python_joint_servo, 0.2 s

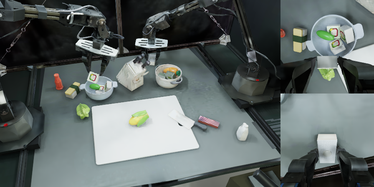R joints -39 29 3 -20 55 87, 337 -142 21, 26 -14 -96, 41 91 -2, 35. L joints 19 6 14 7 78 -47, 127 153 137, 8 16 -98, -45 -87 -18, 37. Camera -673 174 708, 73 -18 -66, -24 -97 0
right.servo_j([-0.689, 0.509, 0.052, -0.354, 0.968, 1.520])
right.gripper.move(0.035)
left.servo_j([0.327, 0.106, 0.236, 0.124, 1.359, -0.815])
left.gripper.move(0.037)

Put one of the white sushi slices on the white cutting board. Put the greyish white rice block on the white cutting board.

right.servo_j([-0.678, 0.412, 0.033, -0.327, 1.052, 1.485])
right.gripper.move(0.024)
left.servo_j([0.315, 0.094, 0.188, 0.121, 1.400, -0.816])
left.gripper.move(0.025)
